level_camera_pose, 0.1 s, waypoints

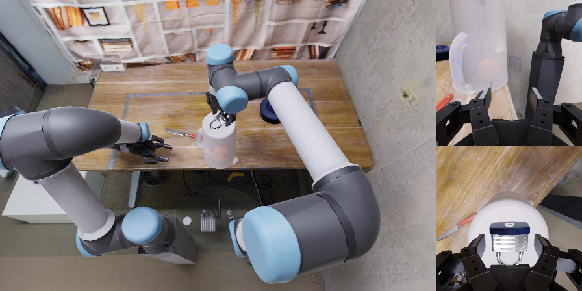R -1 719 531, 1 100 -1, 66 -1 -75, 67. L -245 912 478, 96 20 -17, -17 -1 -98, 52. Camera 1011, -2 87 49, 100 2 0
R500680383501600499566499425067 L439728370596520483483499402052

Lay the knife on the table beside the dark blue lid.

R500668383501600499566499425076 L439728370596521482482500402052
